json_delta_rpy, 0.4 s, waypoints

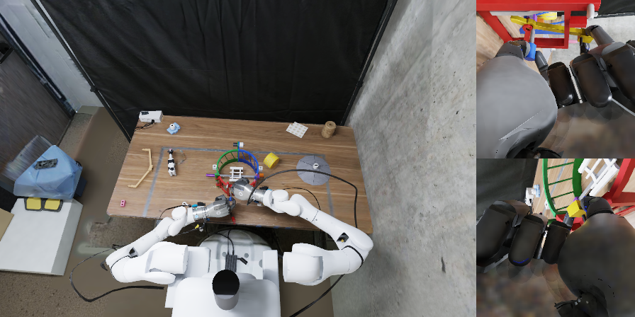R 444 -1 166, 87 6 -49, -5 -98 -20, 16, tips -69 -150 228, -67 -174 229, -31 -138 134, -12 -143 127, 7 -146 125. L 390 46 87, 86 -32 -40, -7 -85 53, 10, tips -47 161 216, -49 180 218, -18 147 127, 0 153 117, 17 159 112. Camera -125 -11 1378, 51 2 -86, 5 -100 1

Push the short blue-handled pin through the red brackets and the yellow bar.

{"right": {"position": {"x": 9.6, "y": -8.1, "z": -5.7}, "rotation": {"roll": 2.1, "pitch": -0.1, "yaw": 3.1}, "grip": 0.00, "thumb": {"thumb_x": -0.1, "thumb_y": 0.1, "thumb_z": 0.0}, "little": {"little_x": 0.0, "little_y": -0.2, "little_z": -0.2}}, "left": {"position": {"x": 0.0, "y": -0.2, "z": 0.1}, "grip": 0.00, "thumb": {"thumb_x": -0.1, "thumb_y": -0.1, "thumb_z": 0.1}, "index": {"index_x": 0.0, "index_y": -0.1, "index_z": 0.0}, "ring": {"ring_x": 0.0, "ring_y": -0.1, "ring_z": 0.1}}}
